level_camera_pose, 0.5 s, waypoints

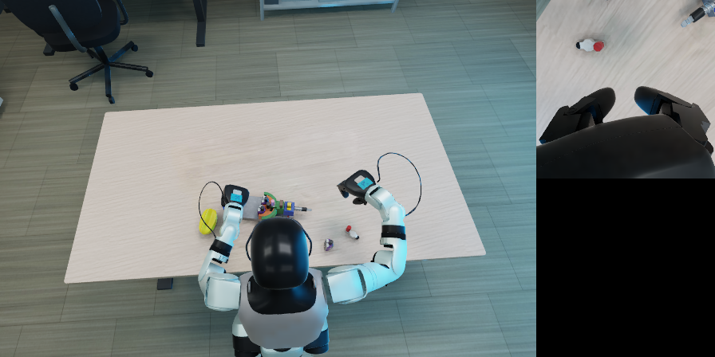R 254 932 424, 0 100 0, -75 0 66, 20, tips -11 68 125, -10 95 123, -47 42 56. L -137 1026 445, -19 98 9, 36 -2 93, 18, tips 10 67 125, 10 93 128, 46 40 54. Camera 1105, -2 88 47, 100 2 0
R564733356500600500425500566020t500500500i500500500m500500500 L466756361481598509536498593018t500500500i500500500m500500500

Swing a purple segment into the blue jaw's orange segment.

R564733356500600499425500566026 L466756361482598510536497593026
